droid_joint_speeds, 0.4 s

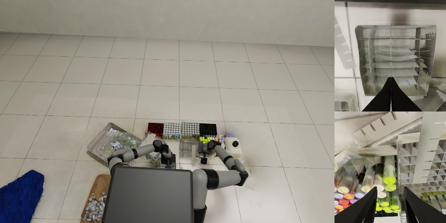R joints -35 55 -55 -87 -84 -38 -31, 438 -284 109, 26 -2 -97, 10 99 1, 35. L joints -35 24 -67 -90 -47 -31 -78, 311 -22 110, -20 -1 -98, -3 100 0, 0. Camera -159 -18 1471, 57 2 -82, 5 -100 2

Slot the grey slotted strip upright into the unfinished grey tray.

[0.00, 0.01, -0.01, -0.01, 0.00, 0.01, -0.01, 0.61, 0.02, -0.02, 0.00, 0.05, -0.04, -0.01, 0.03, 1.00]
